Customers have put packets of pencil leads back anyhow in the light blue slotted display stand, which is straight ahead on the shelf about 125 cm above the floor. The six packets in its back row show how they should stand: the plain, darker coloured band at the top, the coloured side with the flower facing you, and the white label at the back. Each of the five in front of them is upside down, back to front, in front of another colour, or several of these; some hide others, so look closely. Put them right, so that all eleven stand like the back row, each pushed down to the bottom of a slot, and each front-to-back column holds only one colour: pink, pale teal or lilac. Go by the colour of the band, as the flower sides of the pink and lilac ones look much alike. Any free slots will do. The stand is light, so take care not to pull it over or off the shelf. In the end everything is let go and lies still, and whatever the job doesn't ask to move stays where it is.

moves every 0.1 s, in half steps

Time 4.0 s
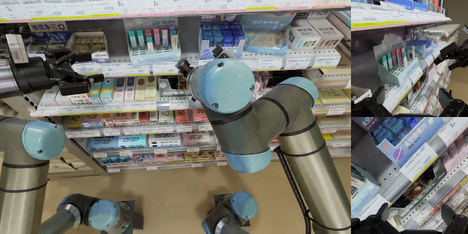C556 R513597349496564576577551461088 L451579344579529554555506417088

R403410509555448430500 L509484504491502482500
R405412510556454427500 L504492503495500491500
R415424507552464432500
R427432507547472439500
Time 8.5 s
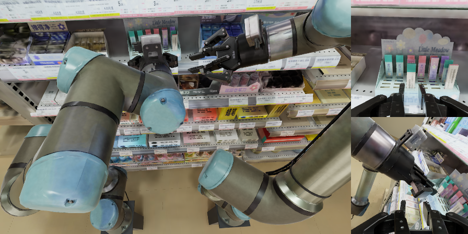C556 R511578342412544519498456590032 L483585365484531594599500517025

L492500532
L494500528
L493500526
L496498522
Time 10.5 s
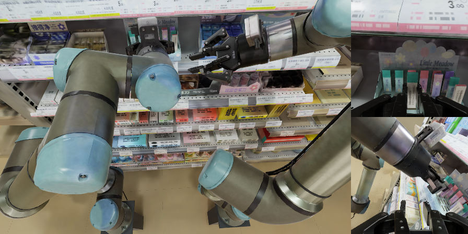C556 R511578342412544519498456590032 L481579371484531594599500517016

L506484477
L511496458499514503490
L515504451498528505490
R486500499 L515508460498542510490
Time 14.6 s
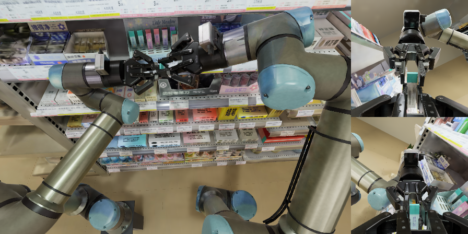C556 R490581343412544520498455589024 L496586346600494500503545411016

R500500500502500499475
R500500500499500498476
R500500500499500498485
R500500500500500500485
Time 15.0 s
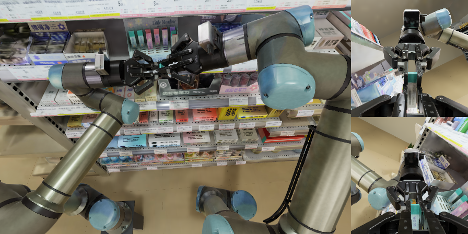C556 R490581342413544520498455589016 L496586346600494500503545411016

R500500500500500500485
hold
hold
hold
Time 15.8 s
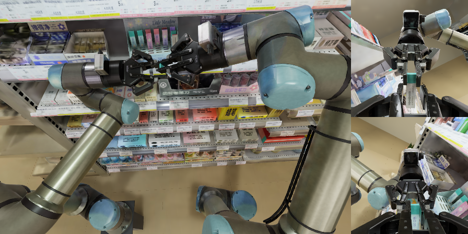C556 R490581342413544520498455589016 L495586345600494500503545411031

R510496497 L483502502
R520490496500502500490 L464504501
R515486499497514504490 L435500501493494504500
R501488502495526507490 L420496499489486508500
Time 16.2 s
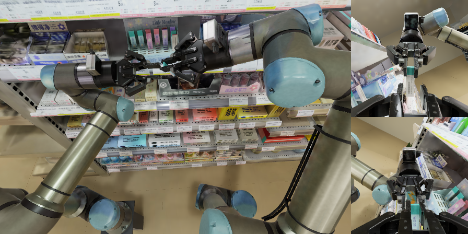C556 R492579342413544524503456590016 L488586346600495502504543410031

R484492504491534509490 L393488496475474513500
R481494503490536512490 L381482493470464516500
R478496505490538512490 L371478492464458517500
R478496505489540513490 L374478492466456516500
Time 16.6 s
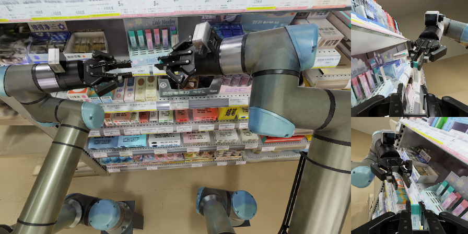C556 R489578344418540541526462589016 L467583345597508523520526406031

R472494506490546515490 L371476492464456513500
R469494510490552519490 L373478491464454510500
R466494509492556523490 L383480492467458506500
R467494511492554523490 L396482492469462505500
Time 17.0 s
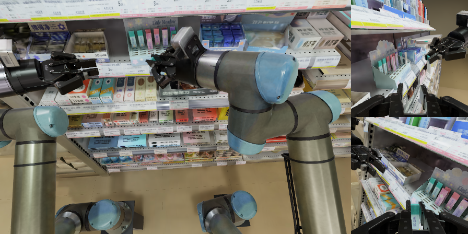C556 R483577345431534564557472577016 L445580343587521545545508411031

R467494511492554523490 L425486495479472502500
R467494511493554522490 L447488494485480501500
R464494510495558525490 L475496500494490501500
R464492510498560526490 L488496499
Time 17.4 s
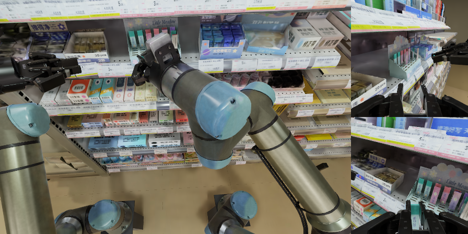C556 R477576348453528584584485552016 L436578342581526553555500416031

R464492510501560527490
R464490510502558526490
R472494508502546521490
R478496505501534515490
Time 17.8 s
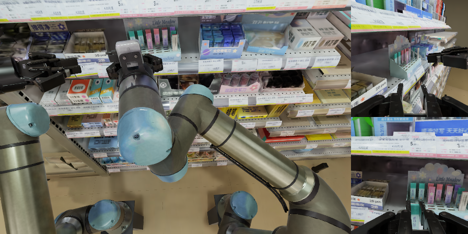C556 R472575349479522595598498521016 L436578342581526553555500416031

R492498502501516506490
R496498500501506502490
hold
hold
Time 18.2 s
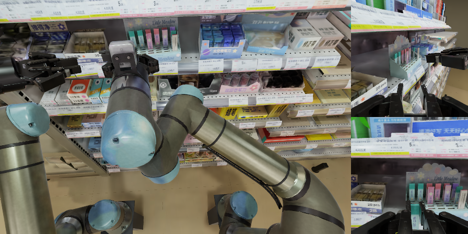C556 R471575350484521596599500517016 L436578342581526553555500416031

hold
R498494517504500503490
R495488534507500505490
R492480561514500509490
R489476574517500511490
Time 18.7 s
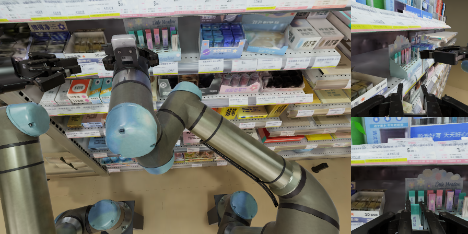C556 R470572356483515597599503517016 L436578342581526553555500416031

R491482582520500516490
R493490581520500521490
R496500565517498518490
R496504552513498516490
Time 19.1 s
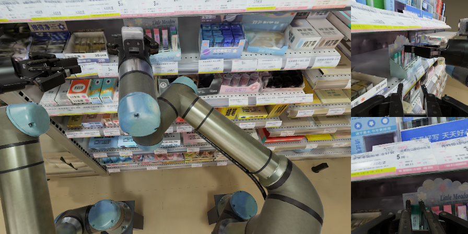C556 R469570369482501598598513518016 L436578342581526553555500416031

R497512529506498508490
R498516517503500505490
R498514505
R501508502
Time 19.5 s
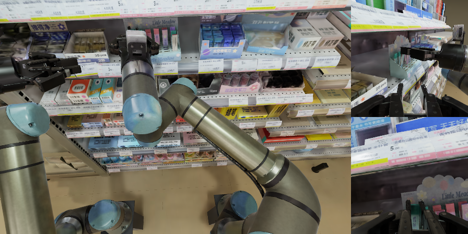C556 R469572372481499598597515519016 L436578342581526553555500416031

R501506502
R500506500
hold
R501502497
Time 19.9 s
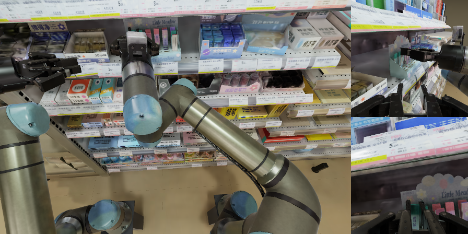C556 R469572372481498598597515519016 L436578342581526553555500416031

R500502496
R502502495
R501502497
R504502498
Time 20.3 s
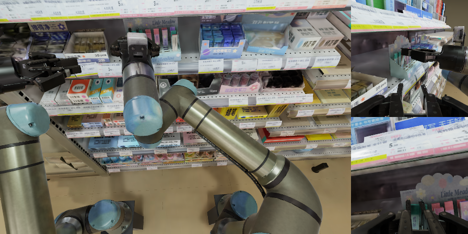C556 R469573372481499598597515519016 L436578342581526553555500416031

R503502501
R504500503
R497500504497500495490
R493502504493502488490
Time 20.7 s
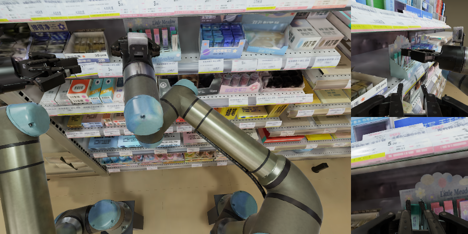C556 R470573372481500598597514519016 L436578342581526553555500416031

R488502507489502479490
R485504510485502476490
R489502508489500483490
R495500503494500494490
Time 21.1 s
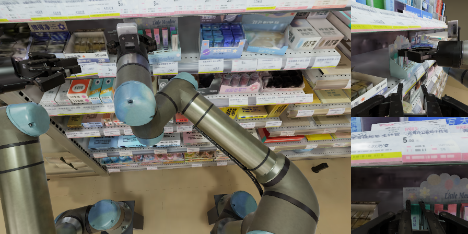C556 R468574374483509598598503517016 L436578342581526553555500416031

hold
hold
R498500501499500498490
R498502501498500496490
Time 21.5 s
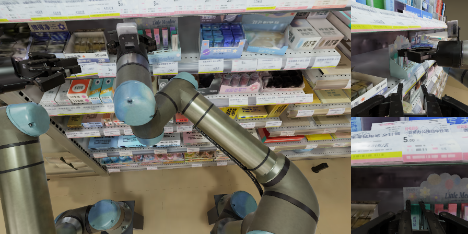C556 R468574374483510598598503517016 L436578342581526553555500416031

R496504502497500495490
R496506502497500495490
R496506502497500495490
R496504502
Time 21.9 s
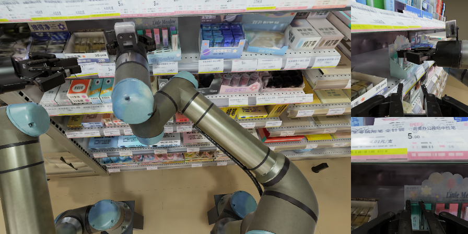C556 R467575374483512598599500517016 L436578342581526553555500416031

R498504501
R498504501
R500506500
R500506500
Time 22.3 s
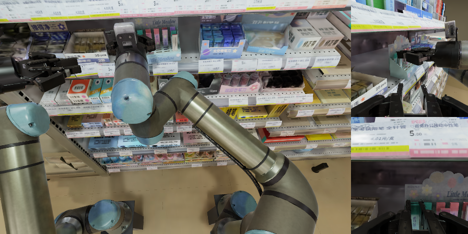C556 R467575374483512598599500517016 L436578342581526553555500416031

R500508500
R499506498
R501506497
R502504499
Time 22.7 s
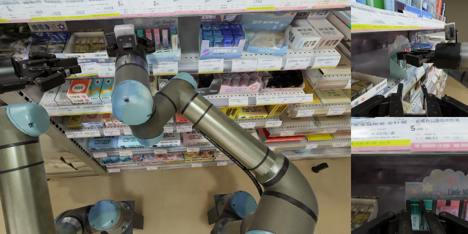C556 R467576374483512598599500517016 L436578342581526553555500416031

R502506499
R500504500
hold
hold
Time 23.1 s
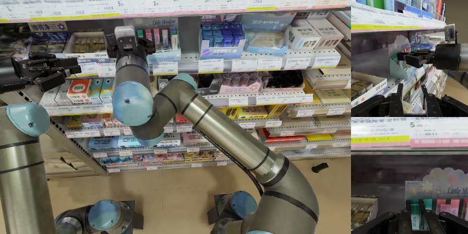C556 R467577374483512598599500517016 L436578342581526553555500416031

hold
hold
R500500500499500498514
R502500499500500500510
R500500500500500500510
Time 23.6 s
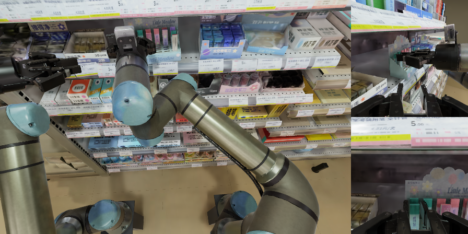C556 R467577374483512598599500517025 L436578342581526553555500416031

hold
R502500483
R506498465
R511496435499500503500
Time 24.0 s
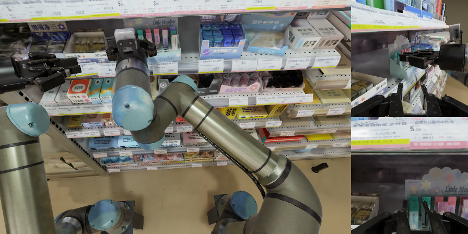C556 R467577370483512598599500517025 L436578342581526553555500416031

R515496422498500505500
R516502437493504547500
R520506465488508584500
R519510490482510616500
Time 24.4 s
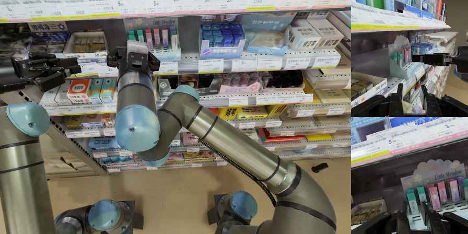C556 R470577361482512598596525514025 L436578342581526553555500416031

R520510494482508619500
R519510497482508623500
R519510497482508623500
R519510497479506622500
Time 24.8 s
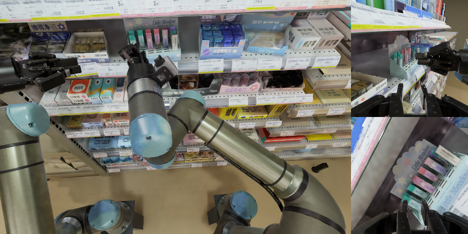C556 R473578360480508598553585504025 L436578342581526553555500416031

R521512498479506622500
R520512496477506623500
R520512496477506623500
R519510497476506621500
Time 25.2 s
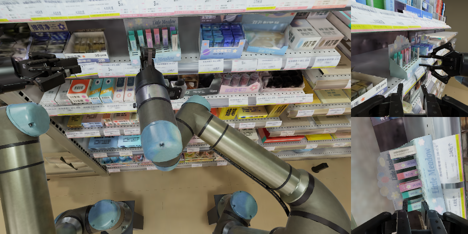C556 R477581359478505597469594488025 L436578342581526553555500416031

R520510499478506620500
R519510497478506620500
R521512498479504622500
R519510497480502611500
